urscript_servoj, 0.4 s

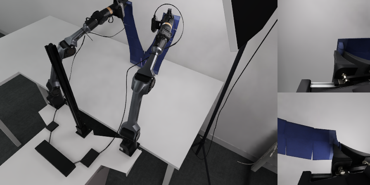R joints 5 115 -138 32 28 -116, 587 -172 498, 94 33 2, -1 -1 100, 12. L joints -20 115 -134 30 16 62, 576 133 511, 97 -19 15, 14 -2 -99, 12. Camera -423 -622 1002, 58 37 -73, 55 -83 1
servoj([0.0802, 2.0143, -2.4137, 0.5565, 0.4823, -2.0243]) # right
rq_move(223) # right
servoj([-0.3485, 2.0067, -2.3403, 0.5227, 0.2807, 1.0904]) # left
rq_move(225) # left

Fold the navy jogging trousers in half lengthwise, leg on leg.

servoj([0.0859, 1.9741, -2.4185, 0.5509, 0.4478, -2.0070]) # right
rq_move(255) # right
servoj([-0.3512, 1.9857, -2.3535, 0.5469, 0.2742, 1.0626]) # left
rq_move(255) # left
